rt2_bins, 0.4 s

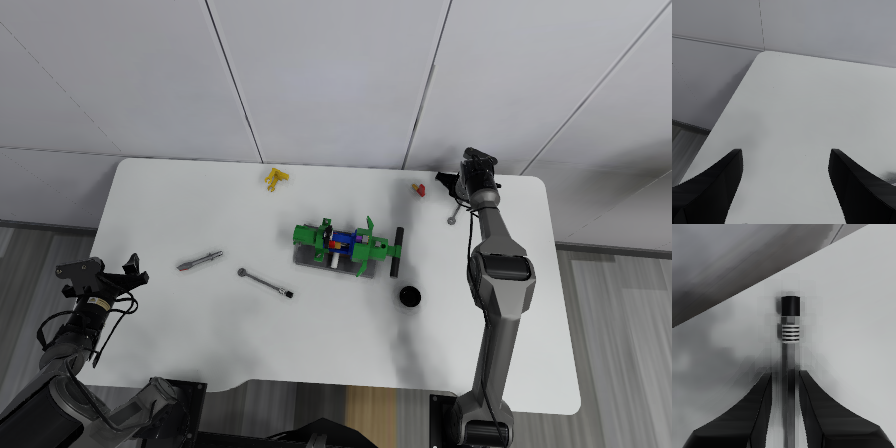R 543 -357 19, 23 -17 -96, -47 -88 5, 20. L 280 454 134, 81 19 -56, 23 -97 0, 70. Camera 58 -45 958, 38 3 -92, 5 -100 -1

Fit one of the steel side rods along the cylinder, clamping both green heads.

0 129 128 128 128 128 129 205 128 128 128 128 128 128 75
